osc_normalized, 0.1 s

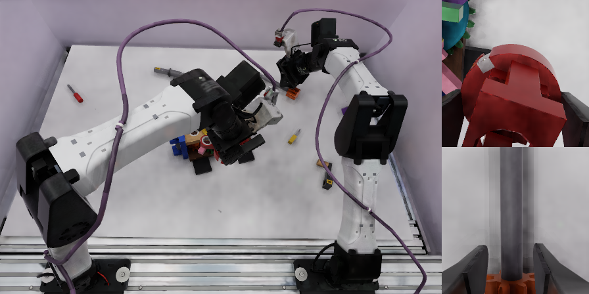R 593 -238 53, 45 46 -77, 78 -63 8, 30. L 276 -33 152, 16 -34 -93, -90 -44 1, 62. Camera -2 3 704, 46 -3 -89, 0 -100 3

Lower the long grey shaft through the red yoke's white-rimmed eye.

[0.000, 0.000, 0.000, 0.000, 0.000, 0.000, 0.30, 0.051, 0.014, 0.027, -0.006, -0.015, 0.112, 0.53]
